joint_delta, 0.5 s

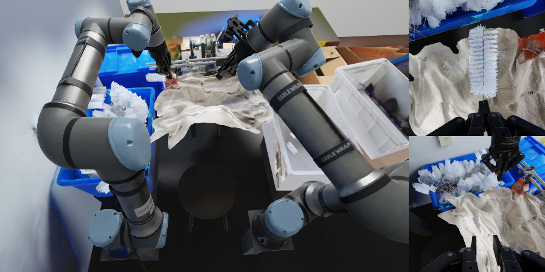R joints -63 -74 -95 -73 113 -38, 432 -112 469, 20 54 -82, 94 -33 1, 26. L joints -93 -104 -72 -95 80 -80, 579 91 337, -2 -18 -98, 97 -24 2, 3. Camera -174 -28 994, 55 -2 -83, -5 -100 -1

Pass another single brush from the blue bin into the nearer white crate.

R500500500500500500499 L370552563383454432497
